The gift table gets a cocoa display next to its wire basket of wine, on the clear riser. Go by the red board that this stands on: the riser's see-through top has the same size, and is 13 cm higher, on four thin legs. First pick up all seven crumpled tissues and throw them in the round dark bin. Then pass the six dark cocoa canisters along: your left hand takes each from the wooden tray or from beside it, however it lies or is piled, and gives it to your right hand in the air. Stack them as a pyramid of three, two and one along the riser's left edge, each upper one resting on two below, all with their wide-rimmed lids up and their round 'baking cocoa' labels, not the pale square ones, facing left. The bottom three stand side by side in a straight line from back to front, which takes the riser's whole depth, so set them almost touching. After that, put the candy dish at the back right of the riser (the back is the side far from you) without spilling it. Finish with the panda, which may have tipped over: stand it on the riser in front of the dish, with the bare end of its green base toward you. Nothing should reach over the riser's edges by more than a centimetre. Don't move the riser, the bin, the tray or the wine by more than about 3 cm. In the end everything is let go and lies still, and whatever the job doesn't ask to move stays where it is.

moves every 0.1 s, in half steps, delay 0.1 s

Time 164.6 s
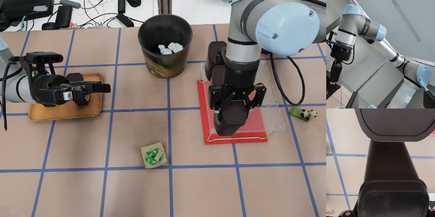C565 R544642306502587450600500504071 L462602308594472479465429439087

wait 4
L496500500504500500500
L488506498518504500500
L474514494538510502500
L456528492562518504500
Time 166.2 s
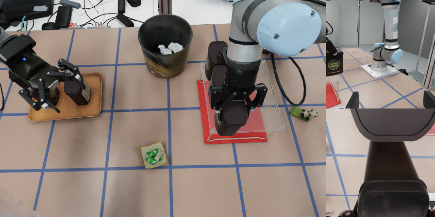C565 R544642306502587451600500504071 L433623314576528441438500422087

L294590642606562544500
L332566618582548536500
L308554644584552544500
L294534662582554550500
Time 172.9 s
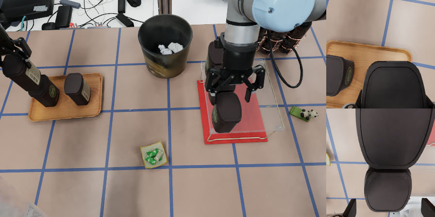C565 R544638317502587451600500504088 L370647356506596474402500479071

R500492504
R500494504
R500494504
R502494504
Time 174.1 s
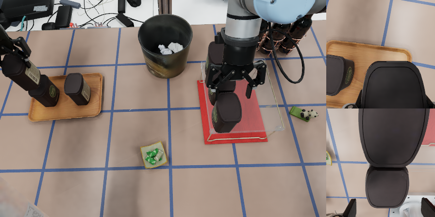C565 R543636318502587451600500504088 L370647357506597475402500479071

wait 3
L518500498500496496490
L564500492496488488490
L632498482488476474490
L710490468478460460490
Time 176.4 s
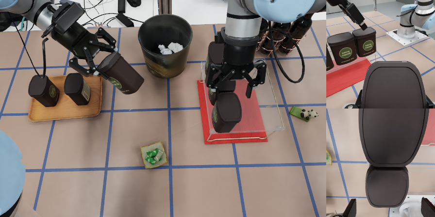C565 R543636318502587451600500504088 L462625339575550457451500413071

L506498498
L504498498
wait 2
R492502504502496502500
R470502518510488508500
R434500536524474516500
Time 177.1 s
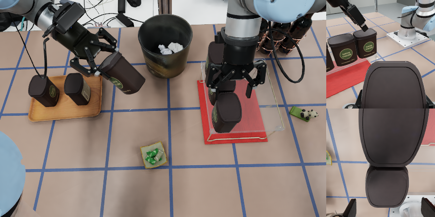C565 R543636318502587451600500505088 L463624338576550457451500413071

R390494556540458528500
R346484572556442538500
R304466580568426544500
R272444578576414550500
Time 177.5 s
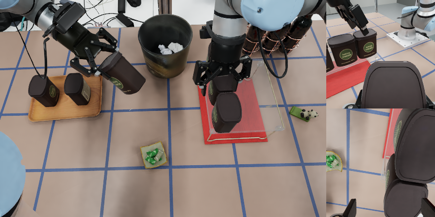C565 R532636324500593464598508520088 L463624338576550457451499413071

R248420568582406550500
R300430548564426540500
R296416532566424538500
R302404516564426536500
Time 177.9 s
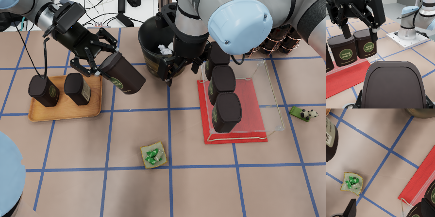C565 R502628334486599495579514560088 L463624338576550457451499413071

R302396502564426534500
R320398492558434530500
R358414488546448524500
R406440488532466516500
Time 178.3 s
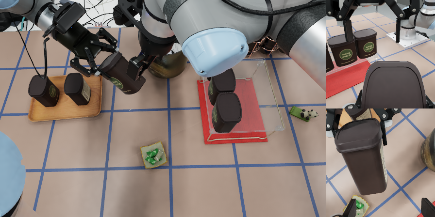C565 R480616335471595514557505582088 L463624338576550457451499413071

R444462490518480510500
R470480494510488506500
R486490496504494502500
R492494498
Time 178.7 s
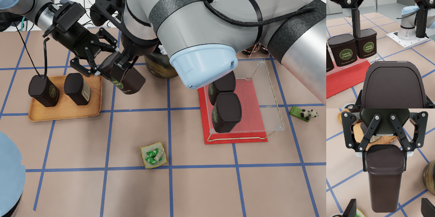C565 R474612334466592519550501587088 L463624338576550457451499413071

R496496498
R498496498
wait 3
R494508502
R490520504
R486530508
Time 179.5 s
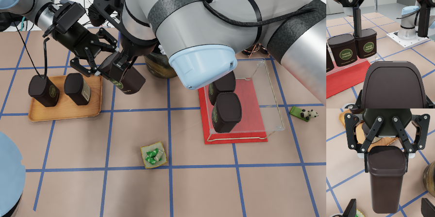C565 R473612334466592519549500587088 L463624338576550457451499413071

R484540510
R482546510500500502500
R482548510
R482548510
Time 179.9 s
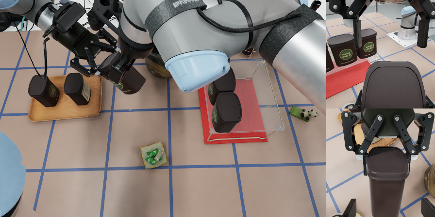C565 R471616335466592519549500587088 L463624338576550457451499413071

R482550508
R482550508
R482550508
R482546508
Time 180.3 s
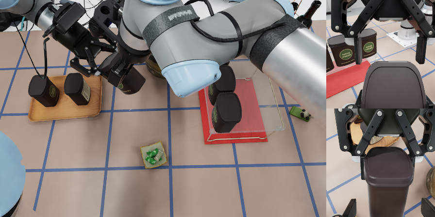C565 R469621336465592519549500587088 L463624338576550457451499413071

R482546508
R484546508
R486540508
R488534506
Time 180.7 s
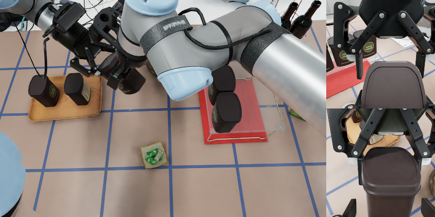C565 R467627337465592519549501587088 L463624338576550457451499413071

R490528506
R494520504
R496514502
R498510500
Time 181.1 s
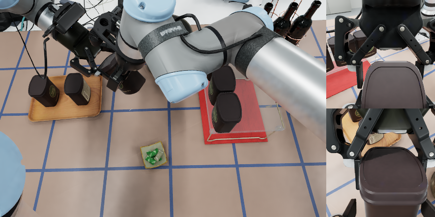C565 R466630338465592519549501587088 L463624338576550457451499413071

R498508500
R498506500500502500460
R498504500500502500460
R500502500500500500460
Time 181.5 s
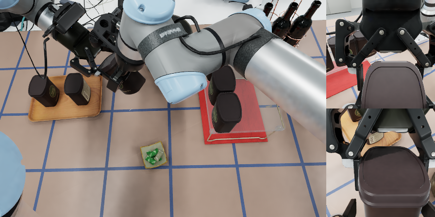C565 R466630338465592519549501587088 L463624338576550457451499413071

hold
R500502500500500500460
R500502500500500500460
R500502500500500500460 L500500500500500500516
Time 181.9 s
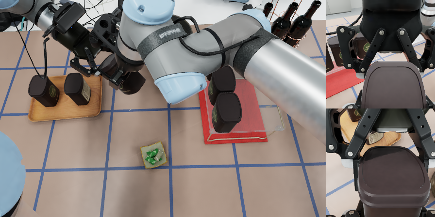C565 R466630338465592519549500587065 L463624338576550457451499413071

R500502500500500500460 L500500500500500500516
L500500500500500500516
L500500500500500500516
R508498494 L500500500500500500515
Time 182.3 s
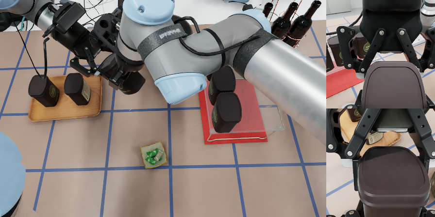C565 R466631338465592519549500587065 L463624338576550457451500413079

R514492492
R520488488
R524484488
R524484486
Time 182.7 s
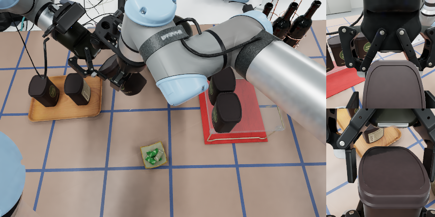C565 R467631337466592519549500587065 L463624338576550457451500413086

R522484488
R520484488
R520484490
R518484490
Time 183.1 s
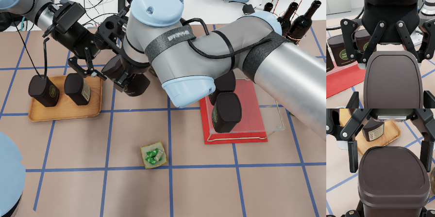C565 R470629335466592519549500587065 L463624338576550457451500413086

R516484492
R514486492
R512486492
R512488494
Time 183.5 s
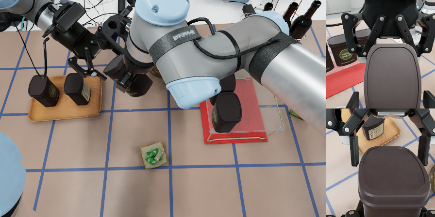C565 R472628334466592519549500587065 L463624338576550457451500413086

R510488494
R510488494
R510490496
R508490496
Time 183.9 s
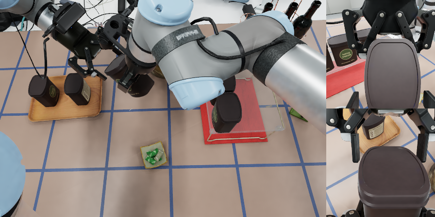C565 R473627333466592519549500587065 L463624338576550457451500413086

R508490496
R508490496
R508490496
R508490496
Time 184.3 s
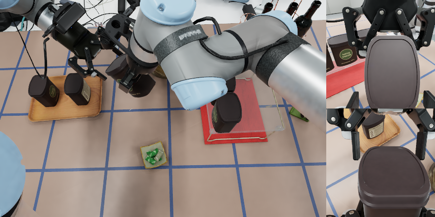C565 R474627333466592519549500587065 L463624338576550457451500413086

R506490496
R506490496
R506490496
R508490496
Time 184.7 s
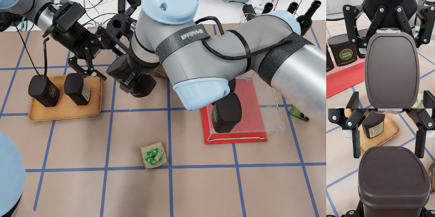C565 R474626333466592519549500587065 L463624338576550457451500413086

R506492496
R504492498
R504494498
R502494500
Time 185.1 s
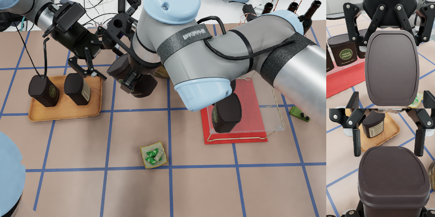C565 R475625332466592519549500587065 L463624338576550457451500413086

R502494500
R502494500
R500494500
R500494500
R500496500
R500496500
R500496500
R500496500
R500496500
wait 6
R516492502504506500490
R558472502512518504490
R612452500524534508490
R658436494532546512490
R678432486536552514490
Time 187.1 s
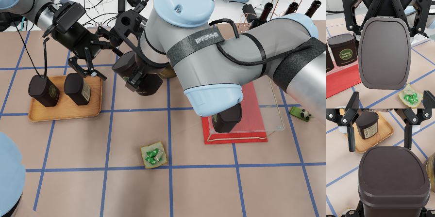C565 R484621333466590528557496582065 L463624338576550457451500413086

R658442482532546512490
R614462484524534510490
R570478488516522506490
R538490494508512502490
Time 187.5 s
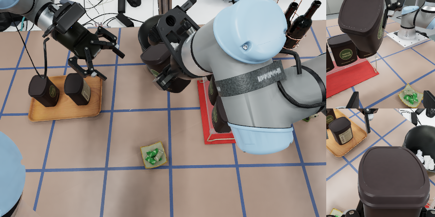C565 R500615331467584544570490571065 L463624338576550457451500413086

R518496496504506500490
R508500498
R504502500
hold
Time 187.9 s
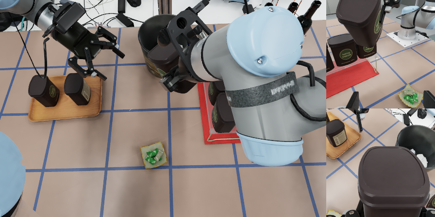C565 R503614330469582547573489568065 L463624338576550457451500413086

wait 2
R502504504500502502490
R508506514504506502490
R516512530508512504490
R528518548514518506490
R540524566518526508490
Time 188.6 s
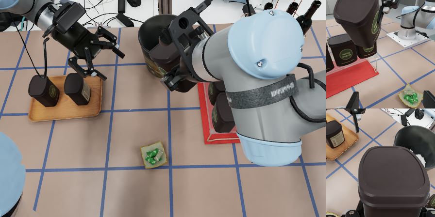C565 R504614333469581550575488565065 L463624338576550457451500413086

R554528578524534512490
R566530586528540516490
R580530590532544518490
R590528586536548520490
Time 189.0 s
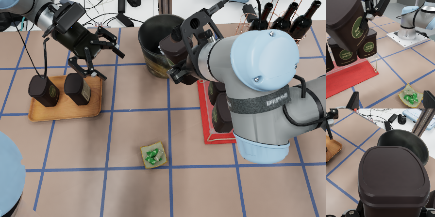C565 R511617342473574562584486552065 L463624338576550457451500413086

R600524578538550522490
R606520568540550524490
R610516554540550526490
R612510540540548526490
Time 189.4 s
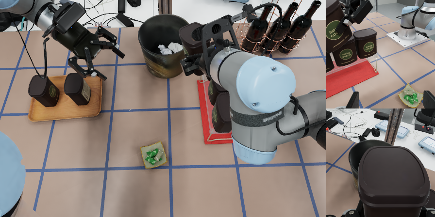C565 R523620352482560578594488531065 L463624338576550457451500413086

R608506528538544526490
R600502516534540524490
R588500508530534522490
R572500502524528518490
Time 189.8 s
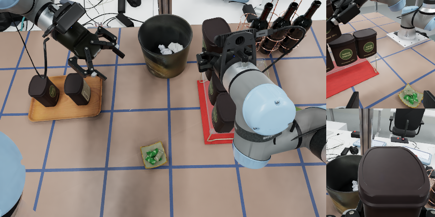C565 R536621355492545589599495512065 L463624338576550457451500413086

R554500498518520512490
R534500498512512508490
R520502498506506504490
R510502500
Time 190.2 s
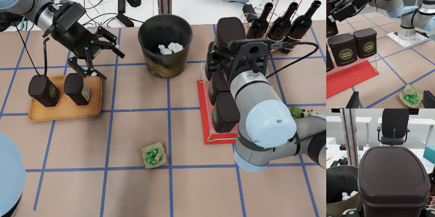C565 R541621355496539592600499505065 L463624338576550457451500413086

R504502500
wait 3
L492510502504504502500
L472534504518516506500
L440572510536532512500
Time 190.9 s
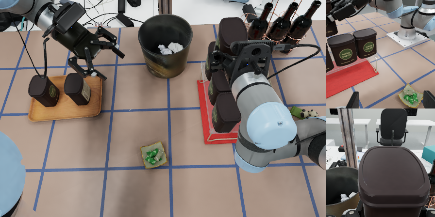C565 R542621355497538592600499504065 L463625338575550457450500413086

L402614522554552518500
L360652538570572526500
L322674560580588536500
L352640552564572530500
